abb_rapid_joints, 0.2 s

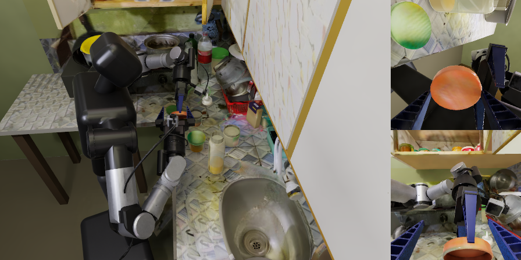R joints 2 -50 23 -136 26 -27 -21, 272 -4 259, 32 88 34, 94 -35 0, 103. L joints -60 54 -32 -98 124 82 51, 295 9 209, -31 -77 -55, -7 -56 83, 80. Camera 14 -867 986, 27 67 -69, 92 -38 -1
T_ROB_R: MoveAbsJ [2.3,-50.1,23.1,-135.5,25.9,-27.1,-21.5], vmax, fine, tool0;
T_ROB_R: g_MoveTo 102.5;
T_ROB_L: MoveAbsJ [-60.0,54.4,-31.7,-98.4,123.9,82.1,51.1], vmax, fine, tool0;
T_ROB_L: g_MoveTo 79.6;

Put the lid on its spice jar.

T_ROB_R: g_MoveTo 103.4;
T_ROB_L: MoveAbsJ [-71.1,52.8,-43.6,-92.1,112.7,86.7,40.8], vmax, fine, tool0;
T_ROB_L: g_MoveTo 39.2;
